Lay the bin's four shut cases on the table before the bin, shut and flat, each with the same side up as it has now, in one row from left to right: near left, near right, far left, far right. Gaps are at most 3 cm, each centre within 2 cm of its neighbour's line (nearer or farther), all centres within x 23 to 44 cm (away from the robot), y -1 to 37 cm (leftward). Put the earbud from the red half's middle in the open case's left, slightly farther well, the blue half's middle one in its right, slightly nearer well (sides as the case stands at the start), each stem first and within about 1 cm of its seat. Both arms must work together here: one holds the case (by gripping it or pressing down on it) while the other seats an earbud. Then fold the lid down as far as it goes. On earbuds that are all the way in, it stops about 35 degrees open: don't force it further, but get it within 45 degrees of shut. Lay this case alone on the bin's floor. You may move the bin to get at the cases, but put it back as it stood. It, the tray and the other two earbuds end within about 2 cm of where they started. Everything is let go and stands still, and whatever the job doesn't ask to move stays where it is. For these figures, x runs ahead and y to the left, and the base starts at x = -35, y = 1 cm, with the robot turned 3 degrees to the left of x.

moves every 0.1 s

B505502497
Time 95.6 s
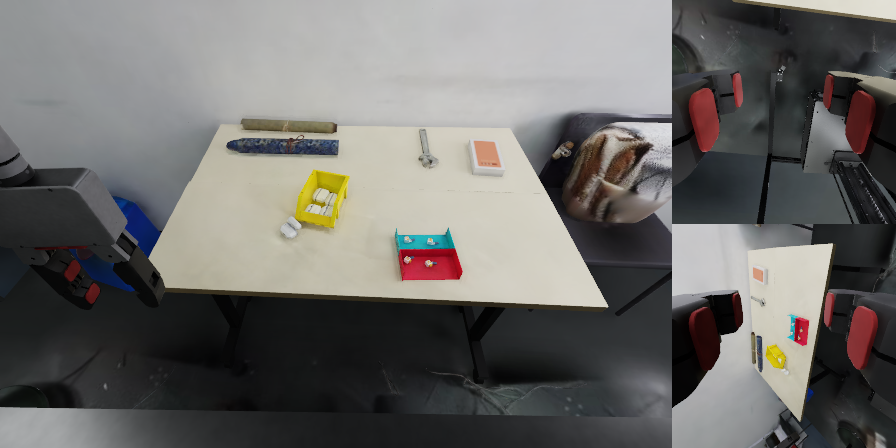C548 R621569275499561579502579439106e659558179 L391638326500600496600500498106e354574299 E500548

B509503494
L502500501 B514504492
B518506490
B519506489
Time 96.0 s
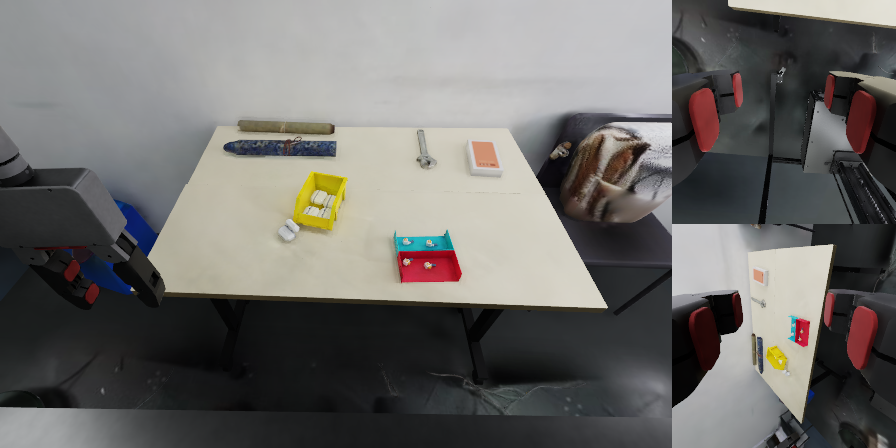C548 R626569276499561579501579439106e663557180 L395638328500600496600500498106e358573300 E500548

B520506489
B520506489
B520507489
B520507489
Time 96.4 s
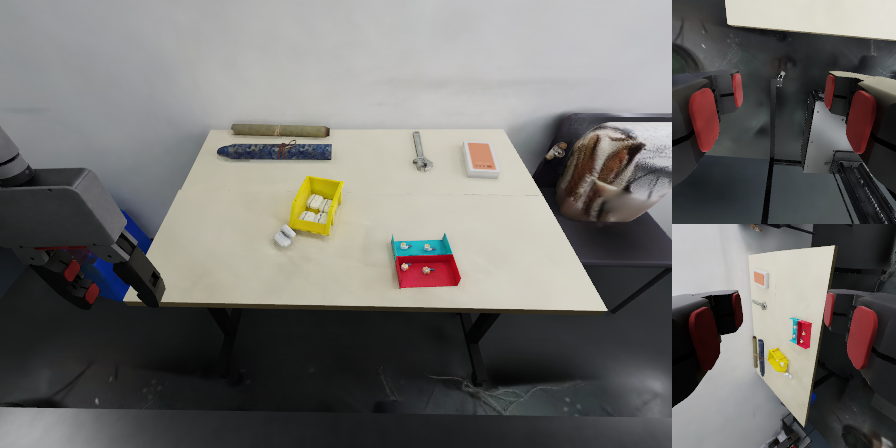C548 R623569279499561579501579439106e660557183 L392638331500600496600500498106e355573304 E500548

B520507489
B520507489
B520507489
B520506489
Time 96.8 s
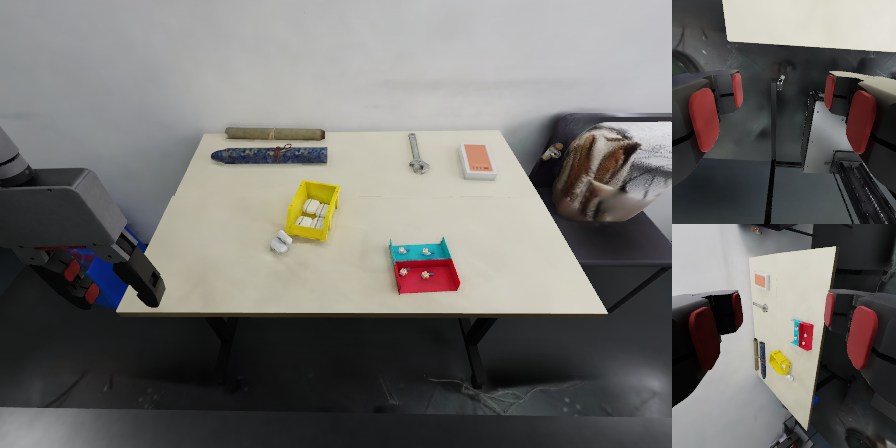C547 R622568279499561579502579439106e660556183 L391637330500600496600500499106e354572302 E500548

B520506489
B520506488
B519507488
B519507488
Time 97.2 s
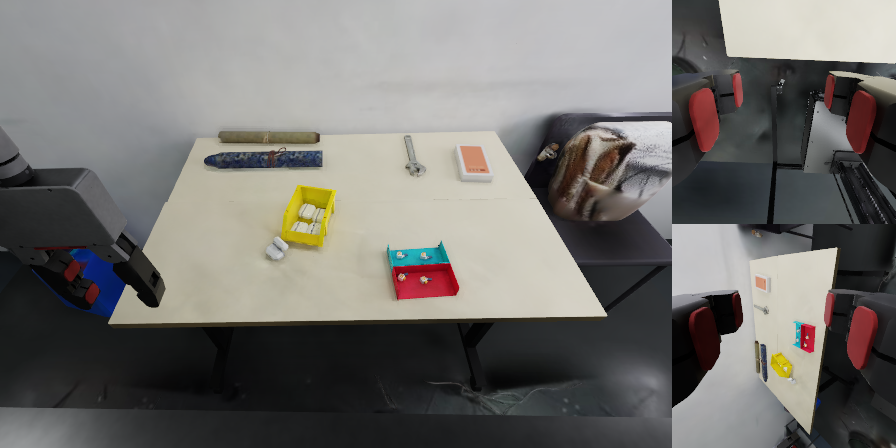C547 R626568276500561579501579439106e662557180 L395637330500600496600500497106e358573303 E500548

B519507489
B520507489
B520507489
B520507489
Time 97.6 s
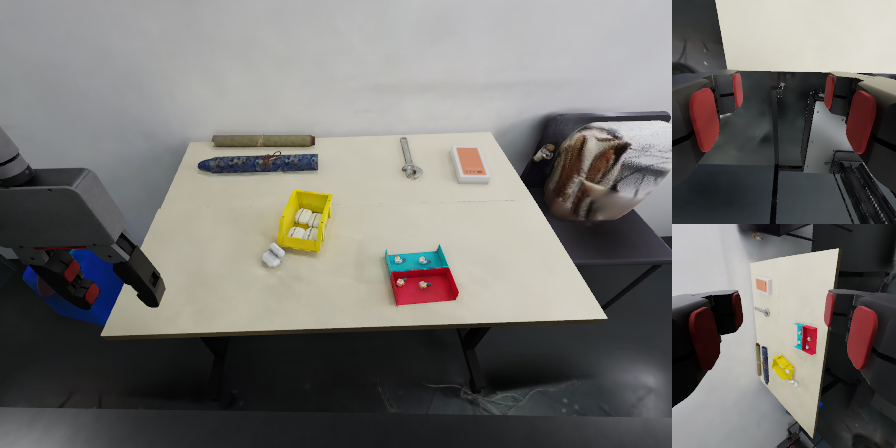C548 R625563276500561579500579439106e661552179 L395632331500600496600500496106e357568304 E500548

B520506489
B520506489
B520506488
B520507489
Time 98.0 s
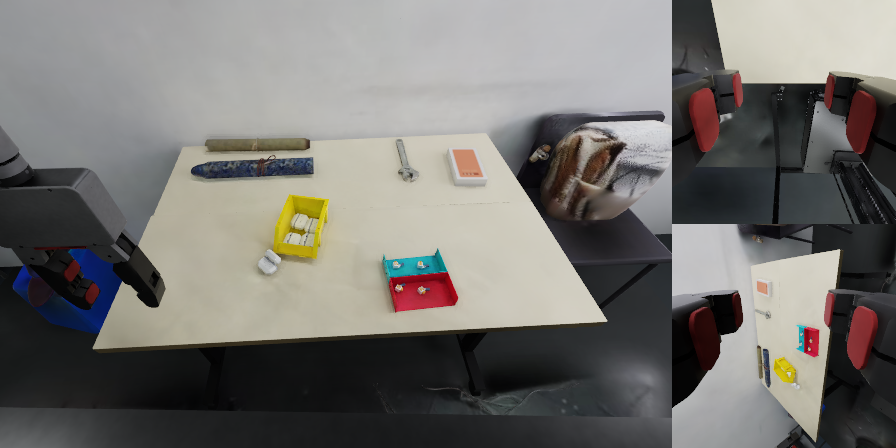C548 R626570276499561579501579439106e663558180 L395639329500600496600500498106e358574302 E500548

B520507489
B519507489
B519507489
B519507488
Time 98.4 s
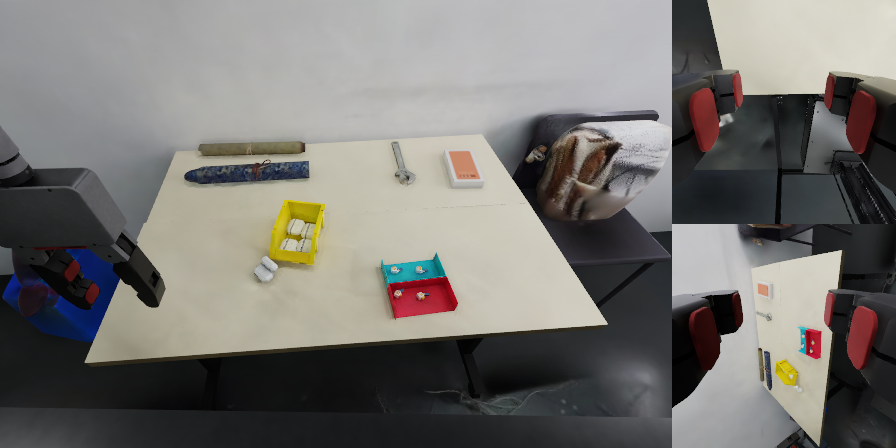C546 R627570281499561579502579439106e664559185 L396639332500600496600500498106e359575304 E500548

B520507488
B520507488
B520507489
B520506489
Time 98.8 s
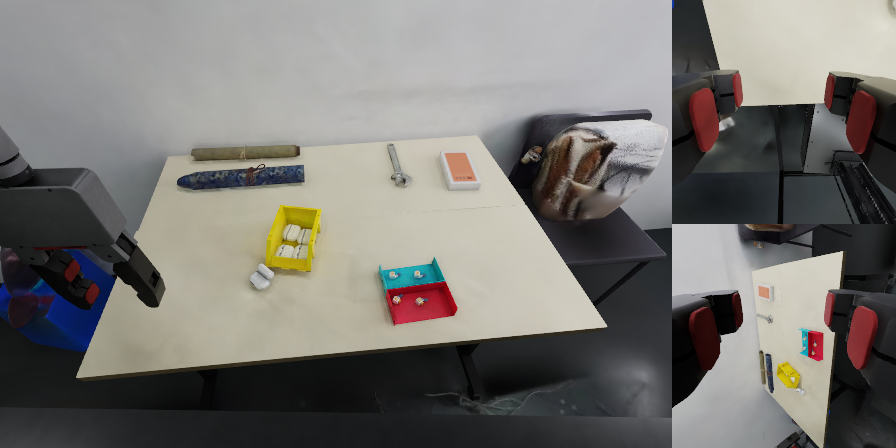C548 R625570278499561579501579439106e662559181 L394639329500600496600500498106e357575302 E500548

B520506489
B520506489
B520507489
B519507489
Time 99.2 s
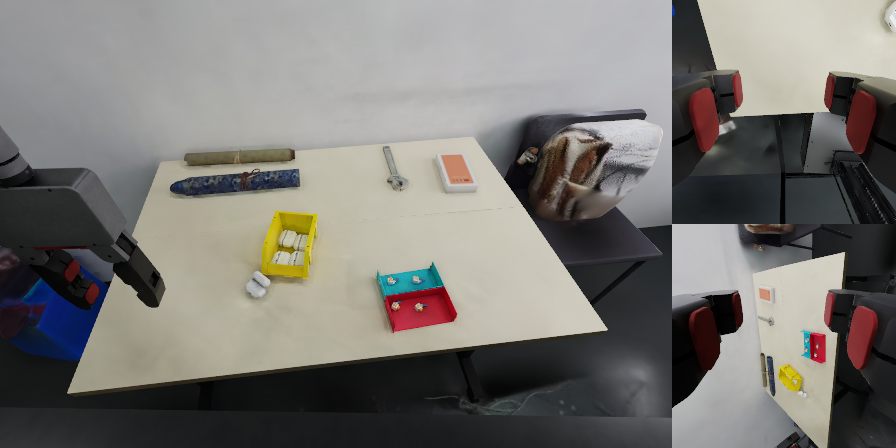C547 R626565277499561579501579439106e663554180 L395634328500600496600500498106e358570301 E500548

B519507488
B519507489
B519507489
B520507489
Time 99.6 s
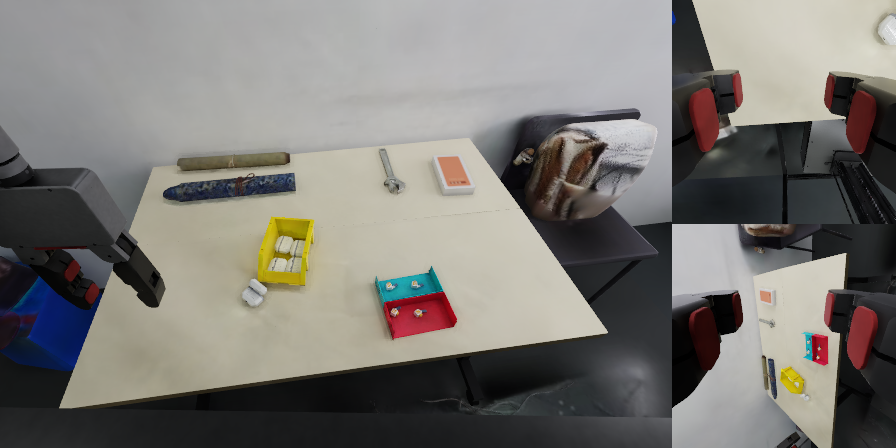C548 R625570276499561579502579439106e663559180 L394639326500600496600500498106e357575299 E500548

B520507489
B520507488
B520507488
B520507489
